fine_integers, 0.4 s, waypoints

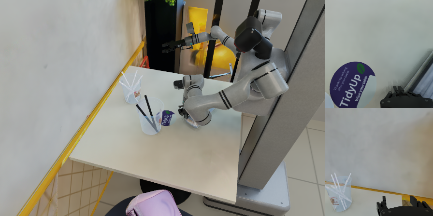R 510 -326 199, 92 26 -30, 27 -96 -1, 64. L 284 41 22, 7 -25 -96, -91 -41 5, 8. Camera 166 910 963, 20 -67 -71, -96 -28 0
51050,-32556,19853,-23810,-3201,-17414,6420,28409,4103,2224,24761,-15978,2901,782

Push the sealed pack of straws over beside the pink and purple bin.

51050,-32556,19853,-23810,-3201,-17414,6420,24420,7117,2224,24780,-15998,2824,695
